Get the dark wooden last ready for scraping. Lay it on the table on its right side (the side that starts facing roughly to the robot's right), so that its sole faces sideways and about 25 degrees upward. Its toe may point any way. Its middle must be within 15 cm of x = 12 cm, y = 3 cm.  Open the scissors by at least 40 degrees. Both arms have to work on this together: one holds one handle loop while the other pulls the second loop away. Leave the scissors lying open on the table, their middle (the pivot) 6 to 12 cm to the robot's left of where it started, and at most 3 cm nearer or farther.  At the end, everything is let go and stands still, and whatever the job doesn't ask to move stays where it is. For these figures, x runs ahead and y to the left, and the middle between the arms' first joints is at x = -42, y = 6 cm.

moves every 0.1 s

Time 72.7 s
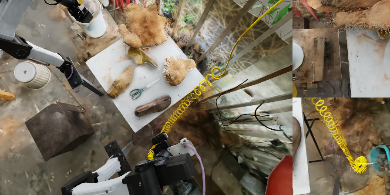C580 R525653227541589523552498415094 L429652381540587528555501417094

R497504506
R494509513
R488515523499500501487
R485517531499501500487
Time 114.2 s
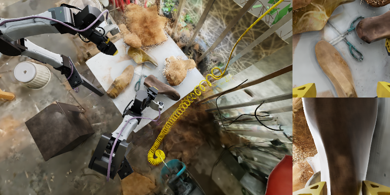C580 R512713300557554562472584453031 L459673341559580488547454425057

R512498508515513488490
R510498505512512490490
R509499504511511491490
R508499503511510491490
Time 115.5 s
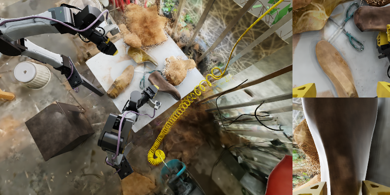C580 R515716304573532560483594471031 L459673341559580488547454425057

R501496500503502500490
R502496500503502500490
R502496500503502500490
R502497499502502500490
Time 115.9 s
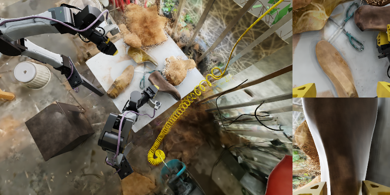C580 R515716304574531560482595473031 L459673341559580488547454425057

R501497500
R501497500
R501497500
R501498499
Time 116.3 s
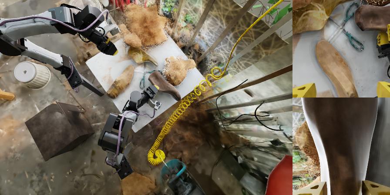C580 R515716303574531560482595474031 L459673341559580488547454425057

R501498500
R501498500
R501498500
R501498500
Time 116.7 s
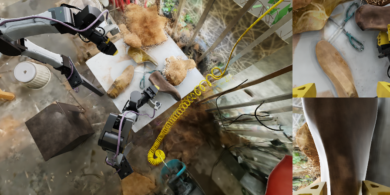C580 R516716303575531559482595474031 L459673341559580488547454425057

R500498501
R500498501
R500498501
R501496499
R501494498501500500490
R502489491502498500490 L503502499502502500500
R502485485503496501490 L505504498503504501500
R504482474504491502490 L512510497507509503496
R508479469505486502490 L519514496511513504500
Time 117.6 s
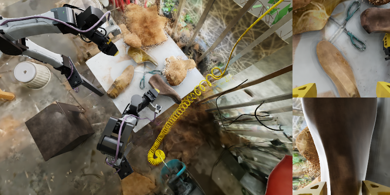C580 R516715296572533560480594472031 L460675341556582488546457422055

R506478470506480501490 L524517495515517504494
R501478476507475500490 L525517495517519504500
R492478486507469499490 L526517497518520503494
R484479493507465498490 L527516497519521503495
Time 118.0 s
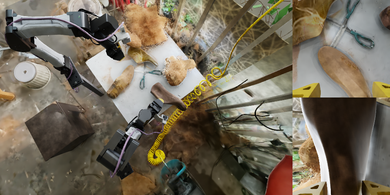C580 R521714284561536570478593470031 L468681339549586489533470410047

R480480495507462497490 L527517497519521504494
R476481495507461496490 L526518497519522504500
R472483496506460496490 L526519497519522505494
R468485497506460495490 L524519497519522505495
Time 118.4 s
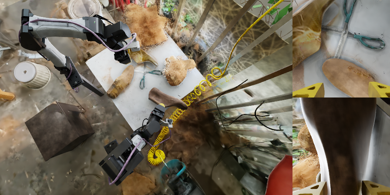C580 R521714278542536583484593468031 L477687337543590493514486402040

R464486499506458495490 L524519497519522505494
R461488499506457495490 L523520497519521506500
R461490499506459496490 L522522497519521506494
R462492500506461496490 L521524497518520507495
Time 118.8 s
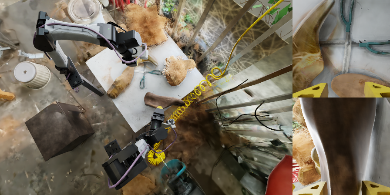C580 R517714274520535592495594465031 L486693336539592499494502400033

R465496501506467497490 L518528497515516506491
R469498502506472497490 L517528498512512505494
R473499503506478498490 L512523498509508504500
R477498502506482500490 L512519499506506502494
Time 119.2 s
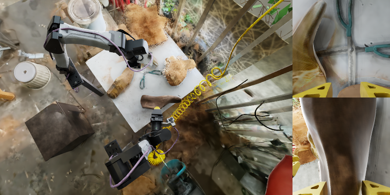C580 R514715274506534594506594466031 L490701335534594504483510402025

R479498502505485502490 L511515498504504500494
R480497502505487503490 L510514498503502500500
R480497502505488504490 L509515498502502500500
R481498501504488504490 L508514497
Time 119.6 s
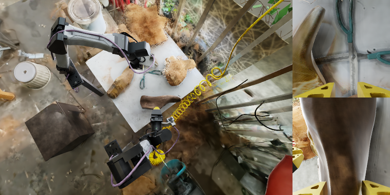C580 R513716274504533594508594467031 L493705335535594505482512402021

R482498501504489504490 L506512497
R482498501504489504490 L505512497
R482497501504489504490 L505512497
R482497501504489504490 L505513496
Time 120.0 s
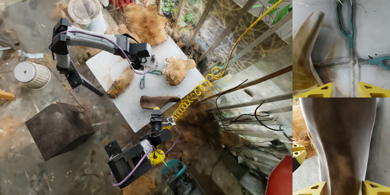C580 R513716274503532595508594468031 L495707335535593505482512402021

R482498501504490504490 L503512496502501502500
R483497501503490504490 L502509497502501502500
R485497501503492504490 L501506497
R488497501503493504490 L501504498
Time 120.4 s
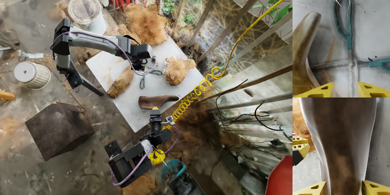C580 R511716274498531595509595469031 L495708334535594505481512403021

R490497500502495503490 L501504499
R494497500502497502490 L500505498
R497497500 L500504498
R499497501 L499504499
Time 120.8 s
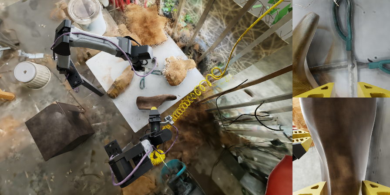C580 R509716274494529595507595471031 L496709334534594506481513403020

R500498501 L499502500
R501498500
R501498500
hold
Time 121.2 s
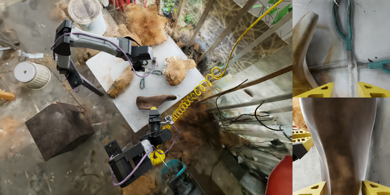C580 R509716274494529595506596471031 L496709334534594506480513403020

hold
R501498501
R502498501
R502498501
R502499501
R502499501 L501505500499500500500
R502499501 L503509500498500499500
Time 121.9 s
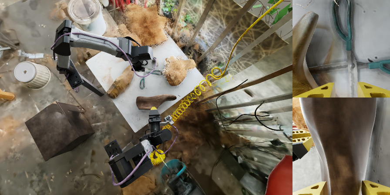C580 R508716274494529595506596471031 L496710334534594506480513403020

R502499501 L508521499495500498500
R502499501 L513532497493500497500
R502499501 L513539496492500498500
R501499501 L512538498492500498500
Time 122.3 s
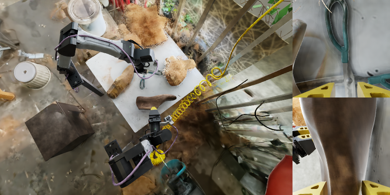C580 R508716274494529595506596471031 L499718333535594502480510403020

R501499501 L510528500494499498500
R502499501 L509520500495499497500
R502499500 L508517500496499497500
R502499500 L506516500497499498500
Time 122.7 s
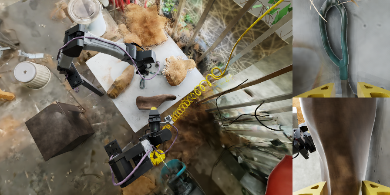C580 R508716274494529595506596471031 L502723332537593500480508402020

R502499500 L503517500497499499500
R502499500 L502517501497499500500
R502499500 L501515501
R502499500 L500515501
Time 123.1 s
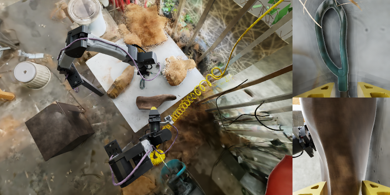C580 R508716274494529595506596471031 L503726332537593499480507402020

L500514501
L500512501
L500511501
L499510501
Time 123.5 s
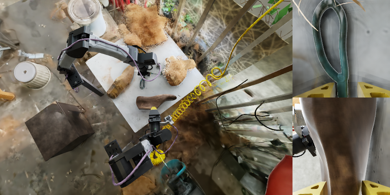C580 R509716274494529595506596471031 L504728332537593499480507402020

L498508501
L498507502
L498506501
L497507501
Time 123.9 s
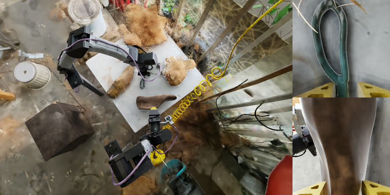C580 R509716274494529595506596471031 L504728332538592498480507402020

L497507501
L496506501
L495506501
L494506501
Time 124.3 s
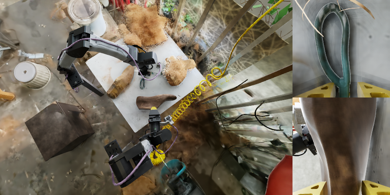C580 R509716274494529595507596471031 L505728332540592497481505402020

L494506501
L494506501501500503500
L494506501501500503500
L494506501501500503500
L494504501
L494502501
L494502501
L494502500
L494502500501500503480
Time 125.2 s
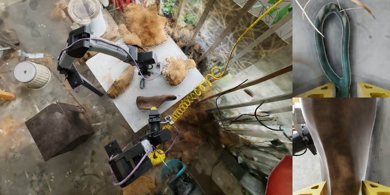C580 R509716274494529595507596471031 L505728332540592496481505402015

L494502500501500503480
L494501500501500503492
L494501500501500503492
L494501501501500503492
L494501500501500503492
L494501500501500503492
L494501501501500503492
L495501501
L496500500
L495500501
L496500501
L496500500
L496500501
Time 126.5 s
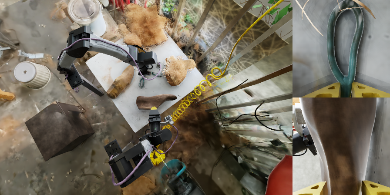C580 R509715274494529596507596471031 L505728332539592496481504402010

L496500501
L496500500
L497501500
L498501501
L498501501
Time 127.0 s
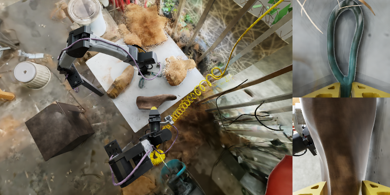C580 R509715274494529596507596471031 L504728332539592496481504402010

L498501501
L498501501
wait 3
L499500500
L499499499500501500492
L499498495500503500492
L500497492499505500492
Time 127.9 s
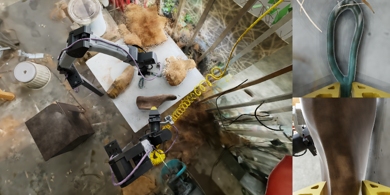C580 R509715274494529596507596471031 L504728332538592497481504402010

L500496487499508500492
L500496484498511500492
L501496477498515500492
L503495471497518499492
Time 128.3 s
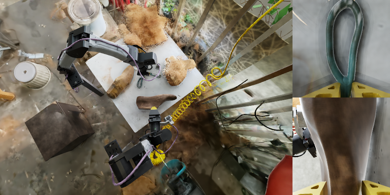C580 R509715274494529596507596471031 L502729331535594496475506403010

L503495466495522499492
L505495463494526497491
L506494461492529496491
L507494460491531496492
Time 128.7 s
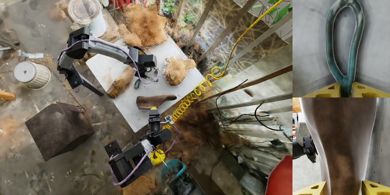C580 R509715274494529596507596471031 L499728327529595492456505410010

L505493460490532495492
L504493460490533494492
L502493462489532494492
L500493463489532494492
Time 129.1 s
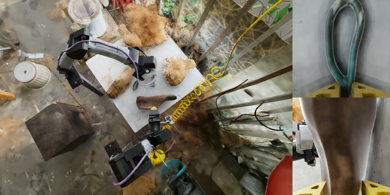C580 R509715274494529596507596471031 L496728322523596485434504425010

L498493465488529494492
L498492467488527494492
L497493470487523495492
L497493472487520495492
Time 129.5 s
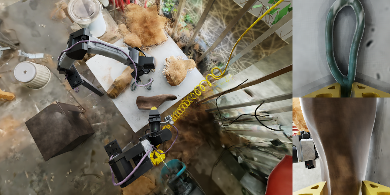C580 R509715274494529596507596471031 L493728320518596480419503441010

L499493474487515495492
L499493476487514495492
L500493478487513495492
L502494479488510495492
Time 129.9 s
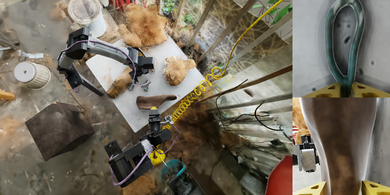C580 R509715274494529596507596471031 L490728319514596477413501450010

L504495480488509494492
L505496481488507494492
L506496482488506494492
L508497482488505494492
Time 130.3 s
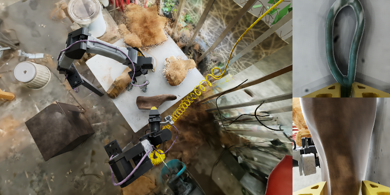C580 R509715274494529596507596471031 L489728318513596476411500454010

L509497482489504494492
L509496482489503494492
L510496483489503494492
L510496483489503495492
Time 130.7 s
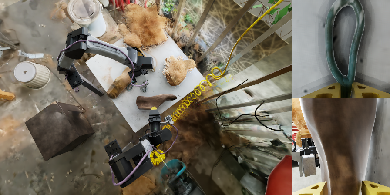C580 R509715274494529596507596471031 L488729318513596475411501455009

L510496483489503495492
L510496484489502495492
L510496485490501495492
L509496488492501496492
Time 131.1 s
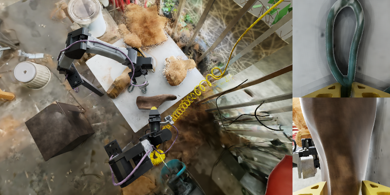C580 R509715274494529596507596471031 L489728316515594470410500457009

L507496491494500497492
L505497494496500498492
L503498497
L502499499
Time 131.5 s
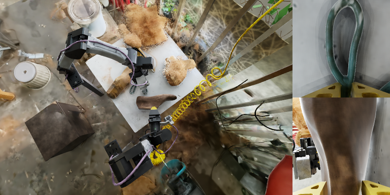C580 R509715274494529596507596471031 L491728314516593466409501458009

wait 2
L501498499
L501497499
L502493497
L502488495
L502478493
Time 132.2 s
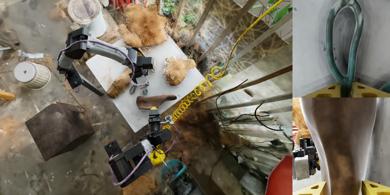C580 R509715274494529596507596471031 L490727313516592464410499457009

L502469493
L504455497503500498492
L506443503504499497492
L507433511504498496492
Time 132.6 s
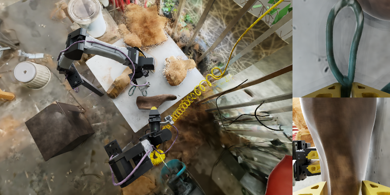C580 R509715274494529596507596471031 L490720309511591461409494458009

L506428517505497495492
L506427529506495494492
L505428540507493493492
L505431548507491493492
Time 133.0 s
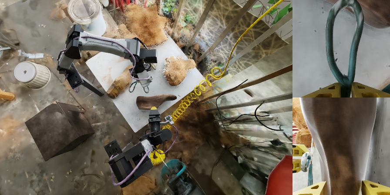C580 R509715274494529596507596471031 L493705313513591461411493454009

L503434550508491494492
L500445540508493495492
L497456531508496496492
L494474521508498498492
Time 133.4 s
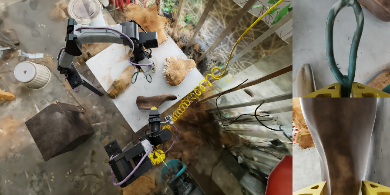C580 R509715274494529596507596471031 L495692322519591462415495448009

L494483516508499498492
L497487514508499497492
L499487514508499496492
L500487514508500495492
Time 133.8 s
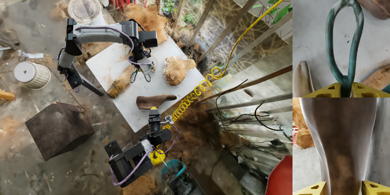C580 R509715274494529596507596471031 L493692322517591462415494448009

L500487515508500495492
L500487514508499496492
L500487512507499496492
L501486508505500496492
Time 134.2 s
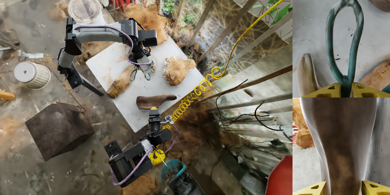C580 R509715274494529596507596471031 L493691325518593467415497447009

L502487504503500496492
L502491502501500497492
L501498500
L500502499
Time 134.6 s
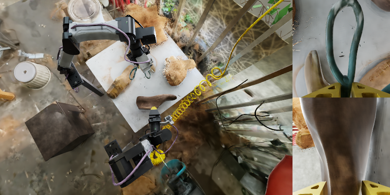C580 R509715274494529596507596471031 L493688326521593469415501447009

L500503499
L500503499
L500503499
L500503499
L500503499
L500503499
L500503499
L500503499
L500503499
hold
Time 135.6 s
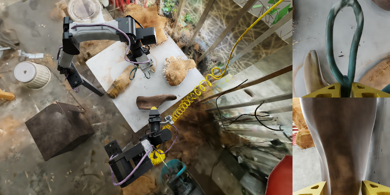C580 R509715274494529596507596471031 L493688326520593469415501447009

hold
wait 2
R500497501500501501490
R500494502500502502490
R502489505500507503490
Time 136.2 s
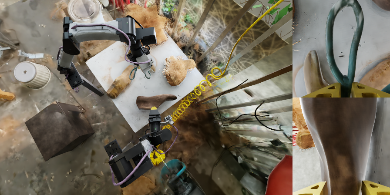C580 R509715274494529596505596471031 L493689326520593469415501447009

R503484509500512503490
R506483515500519502490
R510485517500525501490
R516489518500530501490
